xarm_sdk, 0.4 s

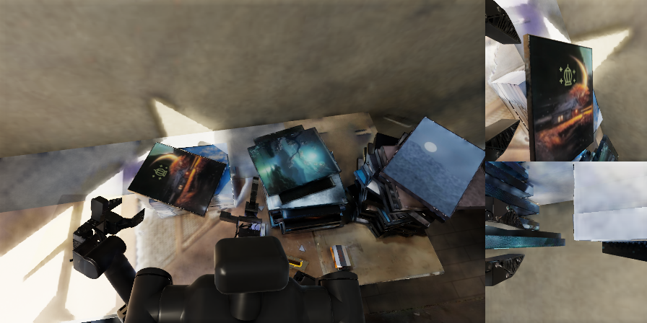R 512 -52 217, 99 -15 0, 0 -1 100, 37. L 371 434 295, 72 -33 -60, -41 -91 1, 103. Camera -12 12 1349, 48 0 -88, 1 -100 1
right.set_servo_cartesian([511.5, -51.8, 217.0, 90.1, -0.5, 81.1])
right.set_gripper_position(307)
left.set_servo_cartesian([371.0, 433.8, 294.6, 178.6, -52.9, -22.9])
left.set_gripper_position(850)

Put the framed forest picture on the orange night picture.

right.set_servo_cartesian([565.2, -64.8, 217.2, 90.2, 0.2, 80.8])
right.set_gripper_position(315)
